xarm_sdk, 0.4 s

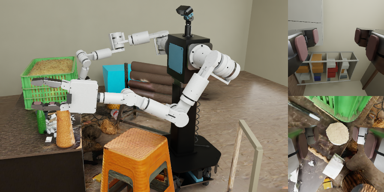R 728 -559 58, 22 -46 -86, -90 -44 1, 96. L 968 403 498, 98 -11 13, -13 6 99, 101. Base. Camera 886 1701 926, -30 -89 -34, -95 32 0
right.set_servo_cartesian([727.8, -559.1, 57.5, 179.7, -30.6, -63.5])
right.set_gripper_position(809)
left.set_servo_cartesian([968.0, 402.6, 498.0, 82.3, 2.6, 83.1])
left.set_gripper_position(842)
base.move(0.0, 0.0, 0.0)

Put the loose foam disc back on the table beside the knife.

right.set_servo_cartesian([726.2, -559.6, 43.6, 179.7, -30.4, -63.4])
right.set_gripper_position(800)
left.set_servo_cartesian([968.0, 402.6, 497.8, 82.3, 2.6, 83.1])
left.set_gripper_position(843)
